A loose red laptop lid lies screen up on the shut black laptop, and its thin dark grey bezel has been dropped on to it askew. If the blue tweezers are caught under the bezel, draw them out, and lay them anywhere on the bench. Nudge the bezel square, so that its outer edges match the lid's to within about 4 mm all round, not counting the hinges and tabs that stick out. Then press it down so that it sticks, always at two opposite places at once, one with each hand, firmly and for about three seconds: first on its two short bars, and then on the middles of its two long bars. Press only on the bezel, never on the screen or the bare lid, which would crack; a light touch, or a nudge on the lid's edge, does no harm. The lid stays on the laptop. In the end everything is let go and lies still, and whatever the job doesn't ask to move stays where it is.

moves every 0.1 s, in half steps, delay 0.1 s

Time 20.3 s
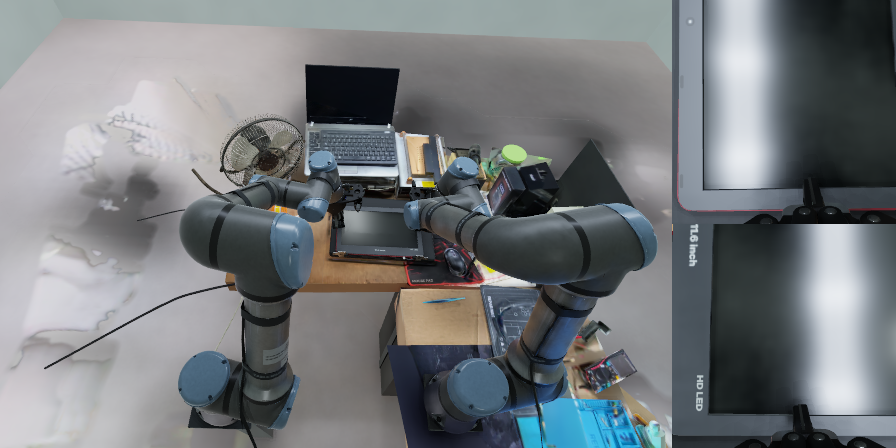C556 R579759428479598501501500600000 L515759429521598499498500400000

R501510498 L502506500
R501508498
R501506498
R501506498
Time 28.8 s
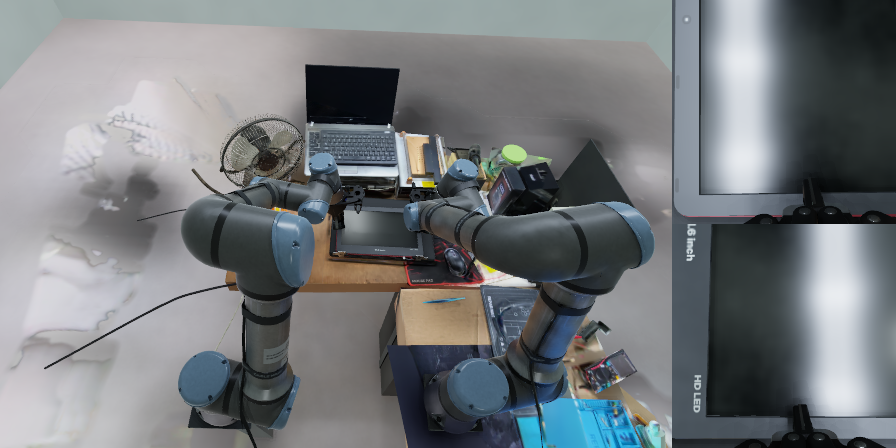C556 R579761428479598500501500600000 L515761430521598500498500400000

L499504496
L499504496
L500504498
L500504498
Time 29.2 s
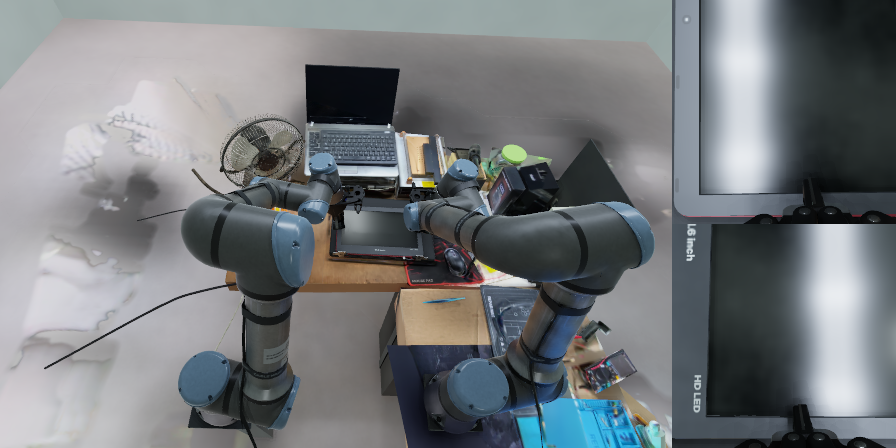C556 R579761428479598500501500600000 L515761430521598500498500400000

L500504498
L499504496
R500492498 L498494499
R500482498499502496500 L498482499499500504500
R487466483 L506468515500500506500
R477452467500502492500 L516452533500500508500
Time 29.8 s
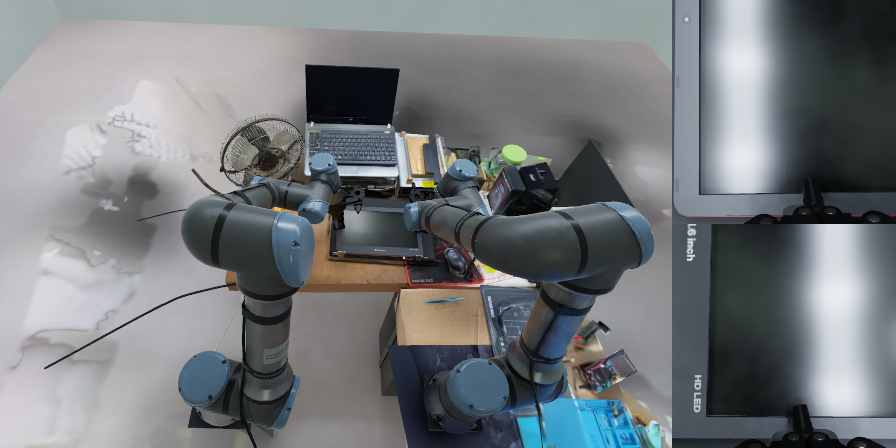C556 R579760428480598500501500600000 L515761429521598499498500400000

R453448433500502494500 L543448574501500506500
R433454403 L566452607
R411464390 L589464618
R393474386 L607474622
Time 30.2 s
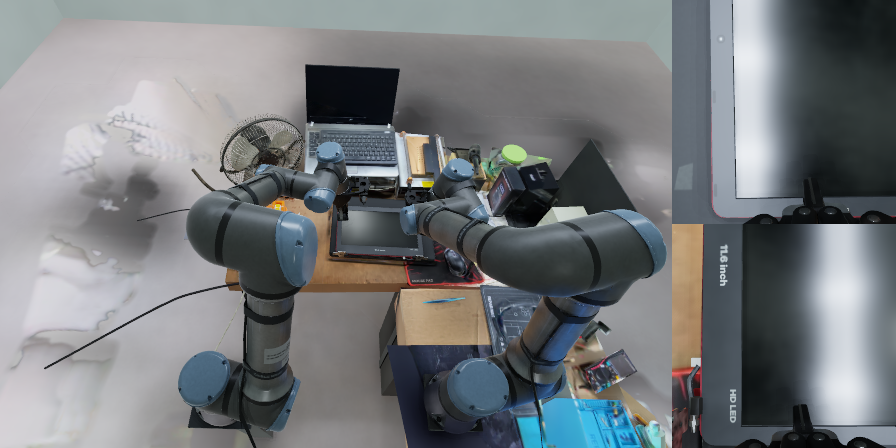C556 R574755421482598500502501600000 L519755437518598500498500400000

R371484411 L631484597
R352494434 L649494570
R352506459 L653508542
R354518477 L650520523
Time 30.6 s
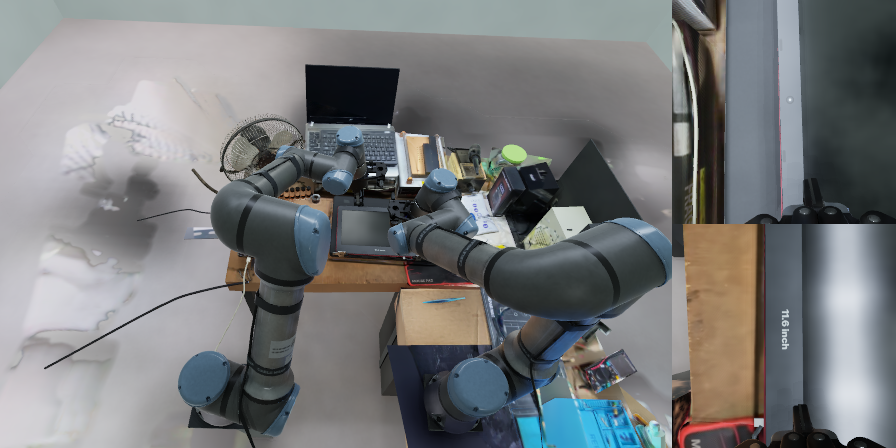C556 R560753410483599500502501600000 L533753449518598500498500400000

R394528487 L612532509
R430540493500498500500 L577542503
R462536497 L543538500
R481532499 L523532501
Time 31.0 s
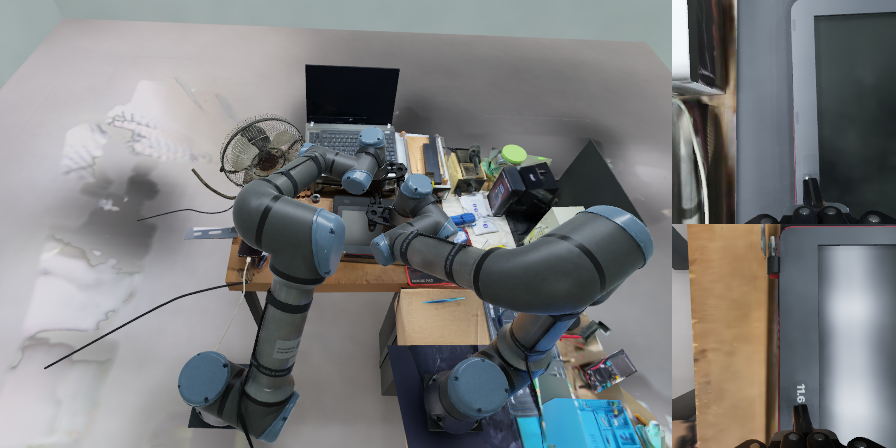C556 R546756408483599500502500600000 L548757451518598499498500400000

R492522500 L511522501
R496516501 L507514502
R498510500 L502508501
R498506500 L502506501
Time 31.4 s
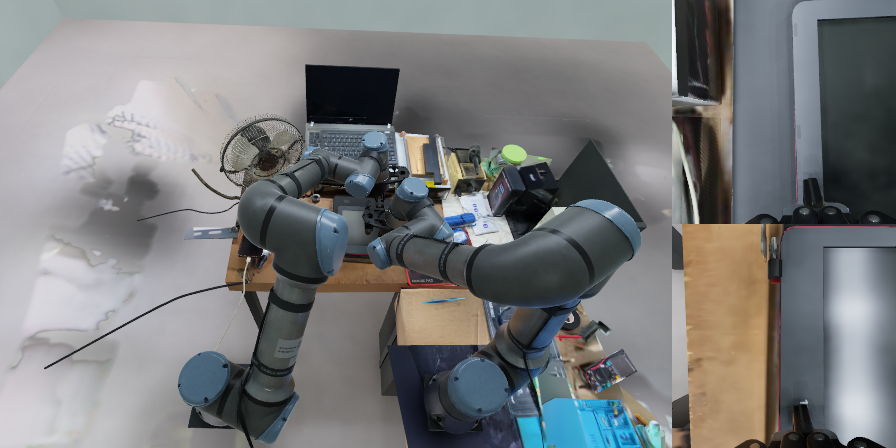C556 R544759407483599500501501600000 L550760451518598500498500400000

hold
hold
hold
hold
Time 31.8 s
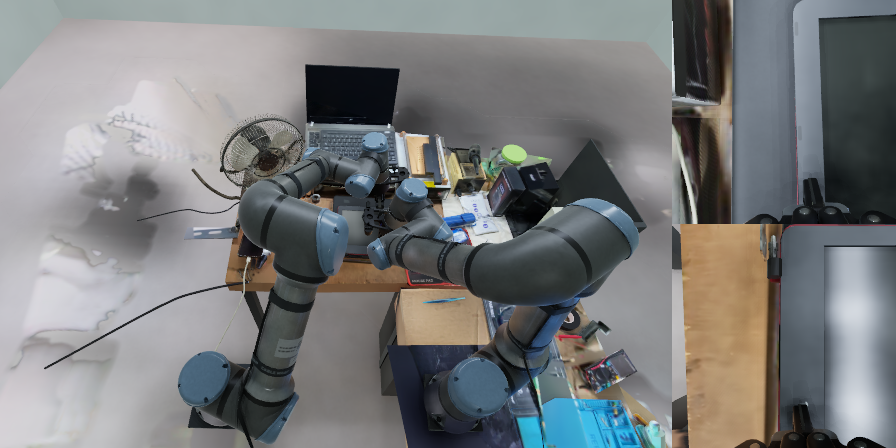C556 R544760407483599500501500600000 L550761451518598500498500400000

hold
hold
hold
hold
L500500500
R500500500
hold
L500502500
R500502500
hold
L500504498
L500504498
L500504498
L500504498
L500504498
L500504498
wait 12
R500502500 L500504498
L500504498
L500504498
L500504498
L500506498
L500506498
L500506498
L500506498
L500506498
L500506498
L500506498
L500506498
L500506498
L500506498
L500506498
L500506498
L500506498
L500506498
L500506498
L500506498
L500506498
L500506498
L500506498
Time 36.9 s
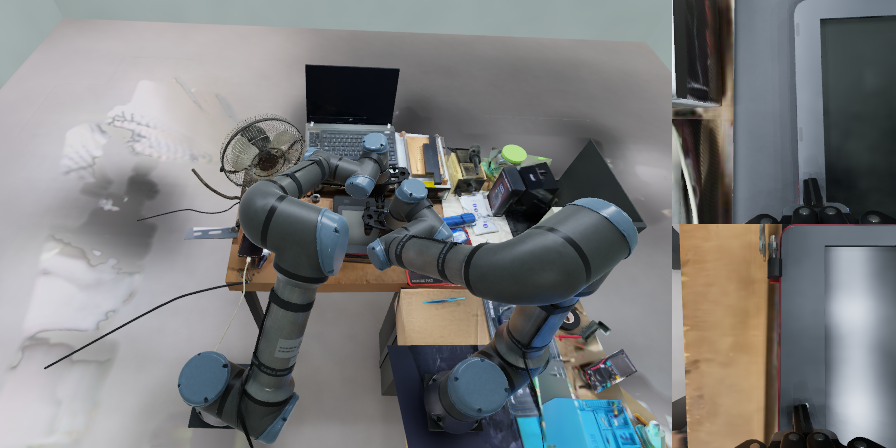C556 R544760407483599500501500600000 L550761451518598500498501400000

L500506498
L500506498
L500506498
L500506498
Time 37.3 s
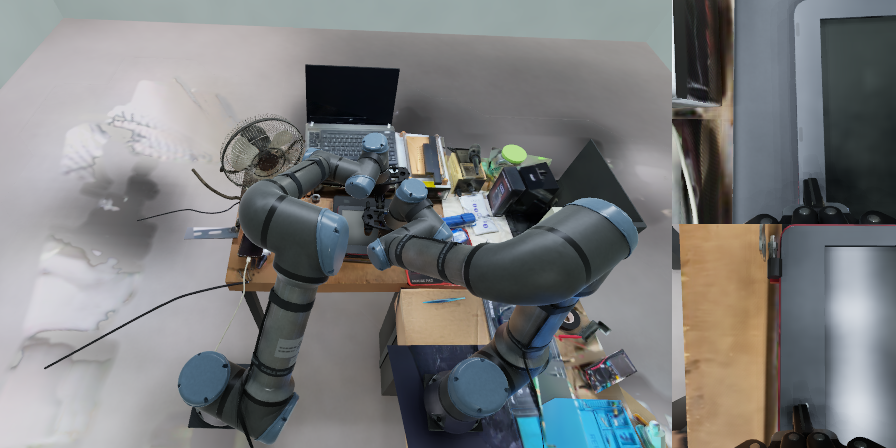C556 R544760407483599500501500600000 L550761451518598500498501400000

L500506498
L500506498
L500506498
L500506498
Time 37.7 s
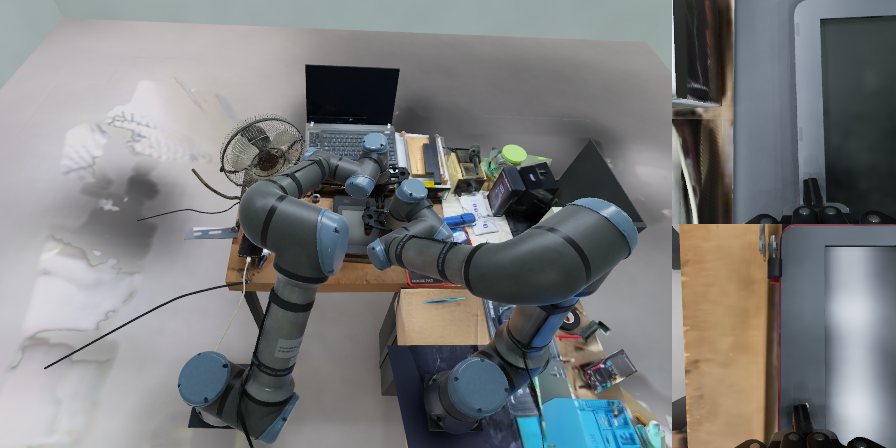C556 R544760407483599500501500600000 L550761451518598500498501400000

L500506498
L500506498
L500506498
L500506498
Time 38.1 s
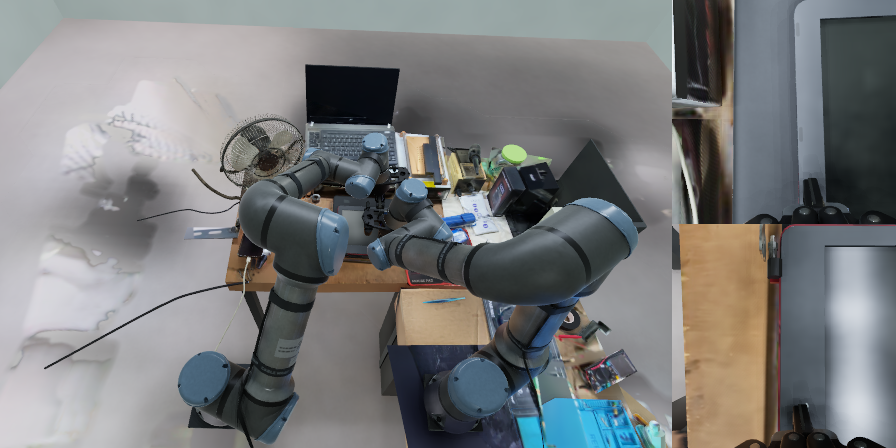C556 R544760407483599500501500600000 L550761451518598500498501400000

L500506498
L500506498
L500506498
L500506498
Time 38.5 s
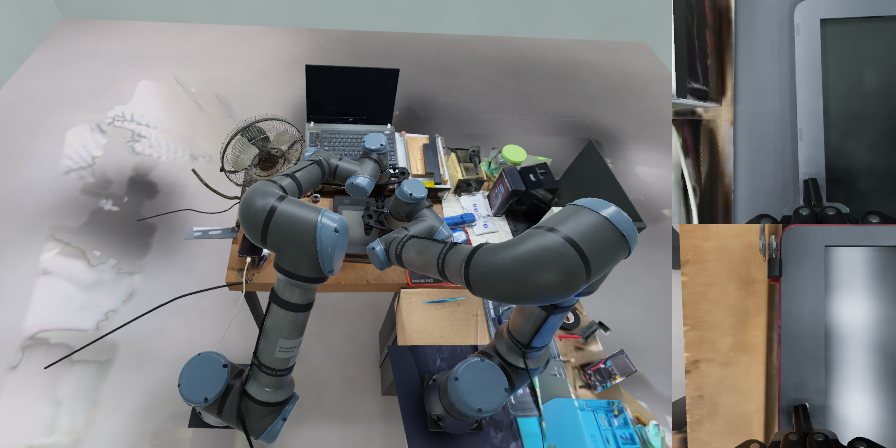C556 R544760407483599500501500600000 L550761451518598500498501400000

L500506498
L500506498
L500506498
L500506498
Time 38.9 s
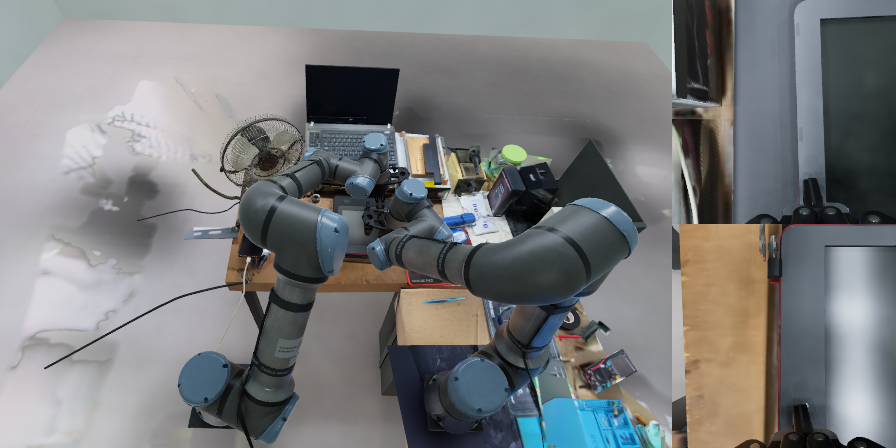C556 R544760407483599500501500600000 L550761451518598500498501400000

L500506498
L500506498
L500506498
L500506498
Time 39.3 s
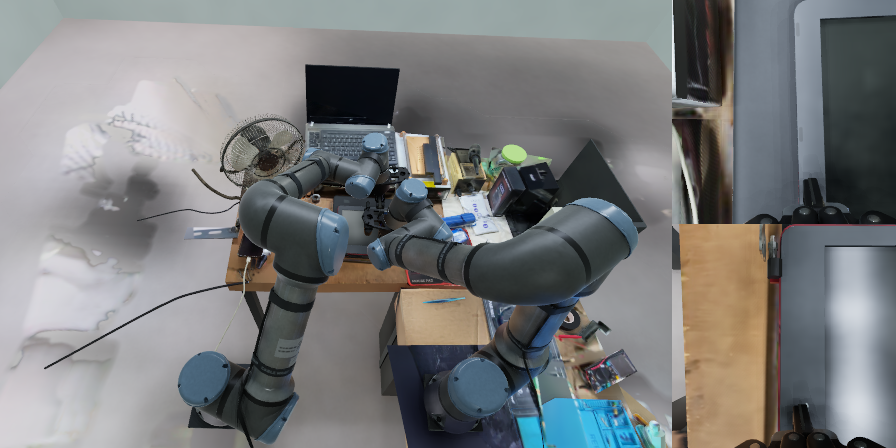C556 R544760407483599500501500600000 L550761451518598500498501400000

R500494500 L498498499
R500486500 L498488499
R508466500 L489466497
R515446501502502501500 L479444497
R551428506 L441424496
R585418510 L408410496
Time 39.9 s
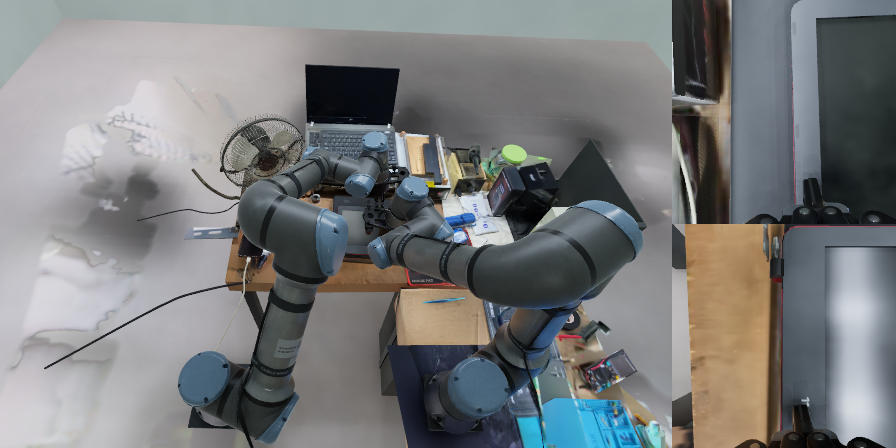C556 R545758407483599499501501600000 L549759451517598499498500400000

R618412518 L377406487
R640410523 L356406478
R648408539500500500540 L350404461500500500540
R649406552500500500540 L350404445500500500540
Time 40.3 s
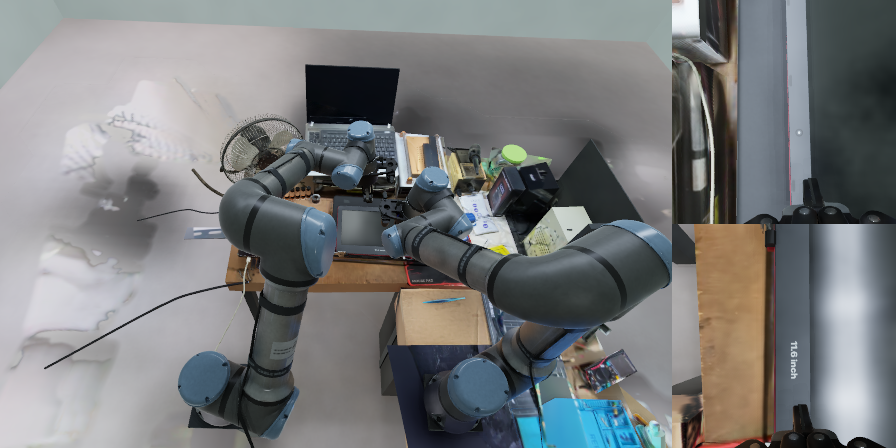C556 R558748409483599500502500600000 L536748449517598499498500400000

R643406568500500500540 L357406429500500500540
R635406578500500500540 L363406414500500500540
R618414578500500502540 L380416416500500500540
R605424573500500502540 L393424419500500500540
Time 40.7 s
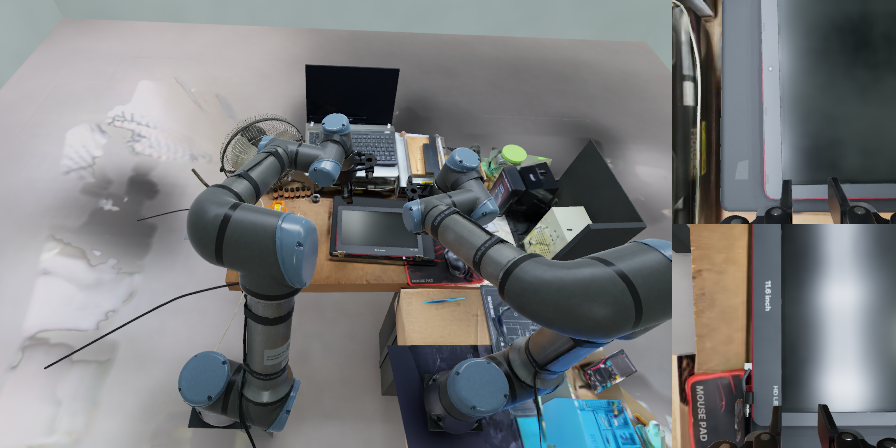C556 R575737416483599500502500600034 L519738442517598499498500400034

R580440558500500502540 L420440435500500500540
R561454545500500500540 L438454451500500500540
R538470530502500500534 L461468468500500500537
R523482519502500500520 L477480481500500500523
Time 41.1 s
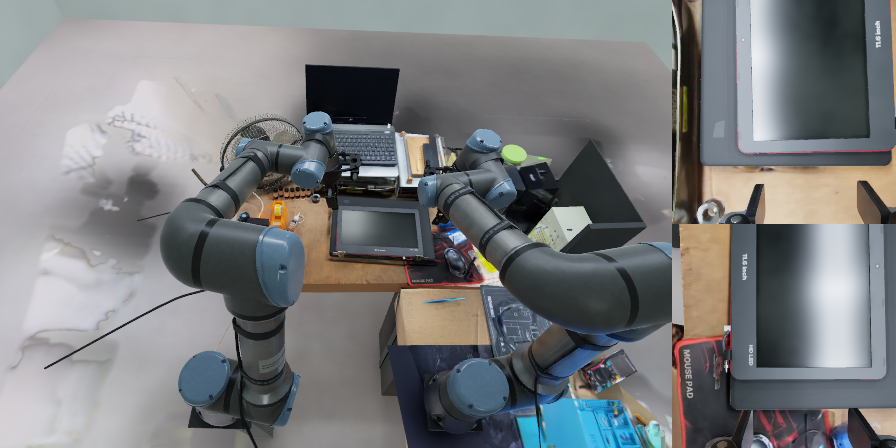C556 R585730423483598500502501600073 L508730434517599499498500400071

R513490511502500500508 L487488491500500500510
R508494506500500500507 L493492496500500500507
R503496503 L497494497
R503498503 L498494499
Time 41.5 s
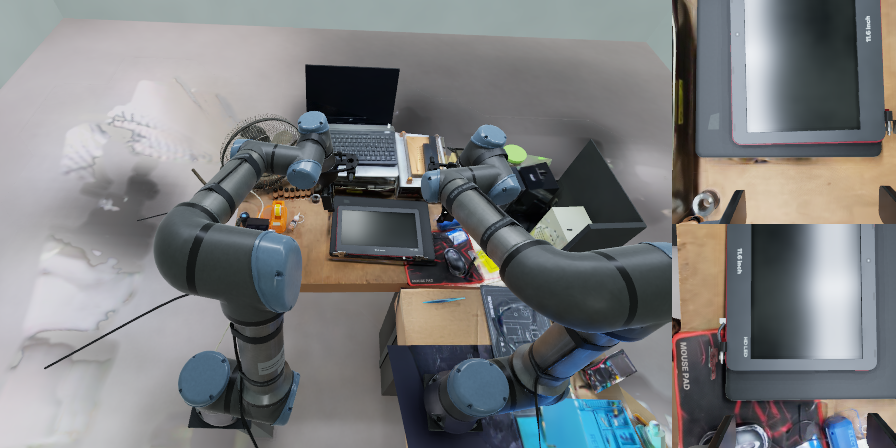C556 R587728425483599500502500600087 L506729432517599499498499400087

hold
hold
hold
hold
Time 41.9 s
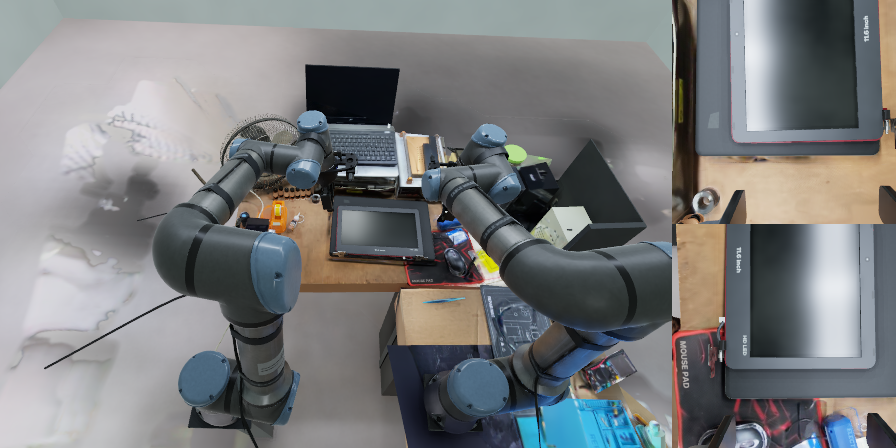C556 R588728425483599500502500600087 L506728432517599499498499400087

hold
hold
hold
hold
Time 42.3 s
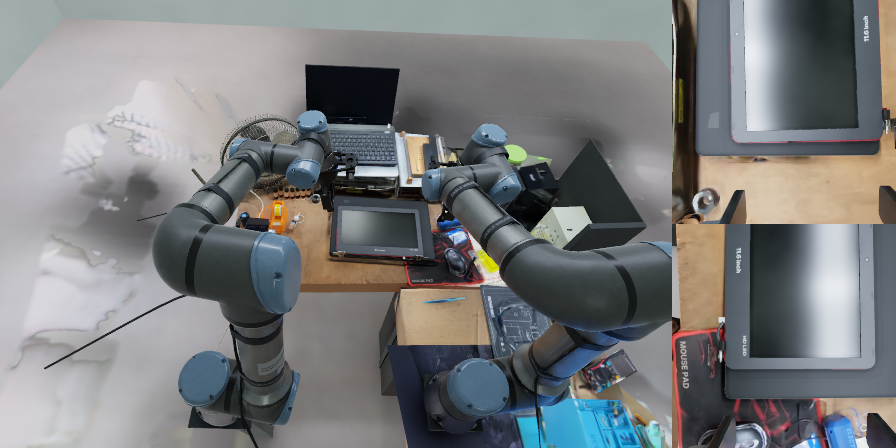C556 R588728425483598500502500600087 L506728432517599499498499400087

hold
hold
hold
hold
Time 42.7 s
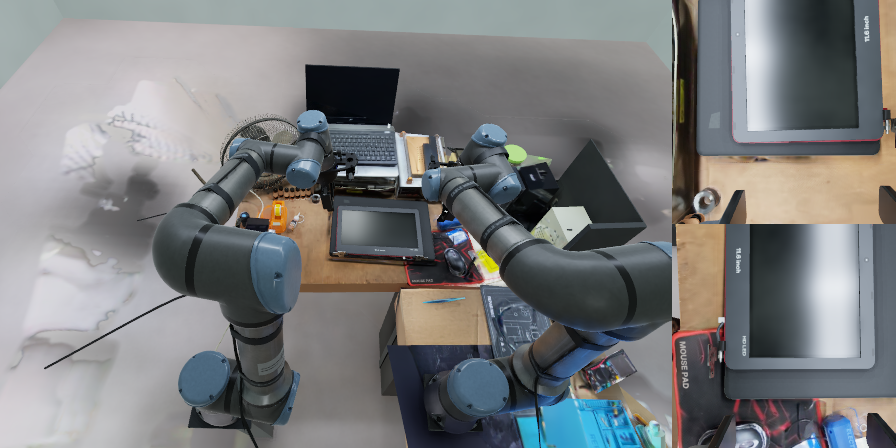C556 R588728425483598500502500600087 L506728432517599499498500400087

hold
hold
hold
hold
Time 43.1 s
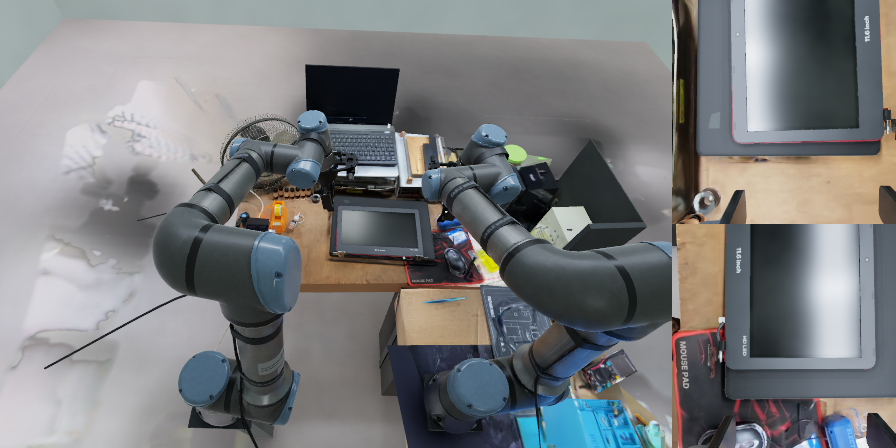C556 R588728425483598500502500600087 L506728432517599499498500400087

done
